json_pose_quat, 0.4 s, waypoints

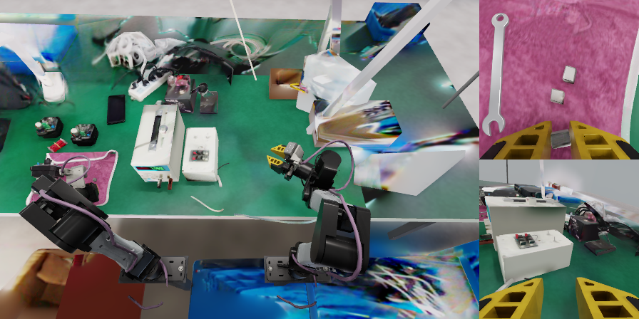R 321 -147 191, 53 85 -5, 84 -51 20, 24. L 265 501 25, 59 16 -79, 27 -96 1, 13. Camera -110 -26 895, 51 -2 -86, 0 -100 2
{"right": {"position": [0.321, -0.147, 0.191], "rotation": [0.273, -0.594, -0.412, -0.635], "gripper": 0.024}, "left": {"position": [0.265, 0.501, 0.025], "rotation": [0.042, -0.937, -0.130, -0.322], "gripper": 0.013}}

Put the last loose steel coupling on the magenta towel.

{"right": {"rotation": [0.273, -0.595, -0.411, -0.634]}, "left": {"position": [0.271, 0.505, 0.019], "rotation": [0.038, -0.933, -0.132, -0.332], "gripper": 0.000}}
